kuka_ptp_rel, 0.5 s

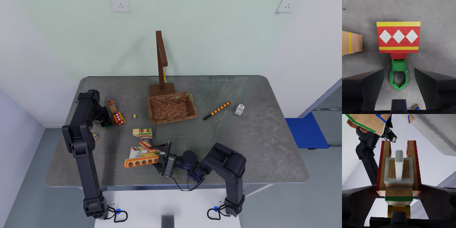R joints 50 114 28 88 -25 -43, 218 75 150, 24 96 10, -71 25 -67, 63. L joints 9 133 117 -69 12 -107, 475 340 45, 8 -17 -98, -90 -43 0, 46. Camera -92 -8 955, 56 -2 -83, -3 -100 1

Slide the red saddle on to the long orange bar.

R: GRIP(21.8)
L: PTP_REL {A1 -0.33, A2 0.70, A3 -1.99, A4 2.78, A5 -0.03, A6 -0.31}
L: GRIP(46.5)
